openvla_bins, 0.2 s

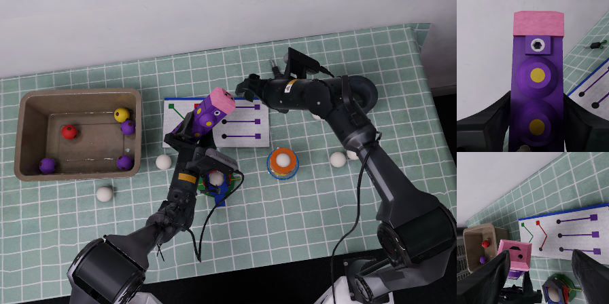R 57 -127 840, -52 -12 84, 82 22 54, 65. L -67 -68 897, 18 -91 38, 71 39 59, 49. Camera 1002, 0 -23 -97

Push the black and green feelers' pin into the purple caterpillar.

137 123 141 138 139 118 167 128 128 128 128 128 128 97
